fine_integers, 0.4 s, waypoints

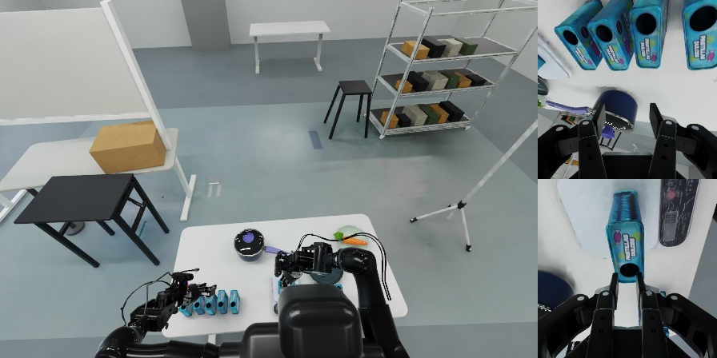R 331 21 151, 3 31 -95, -99 10 0, 23. L 317 357 176, 48 -39 -79, 29 92 -27, 56. Camera -77 63 1296, 69 0 -73, -3 -100 -3
33089,2067,15055,-19353,21441,3136,2259,31671,35708,17644,2806,25303,-4702,5560

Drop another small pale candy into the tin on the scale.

35308,-6943,14303,-17797,23092,2486,2370,31668,35706,17640,2807,25301,-4697,5618
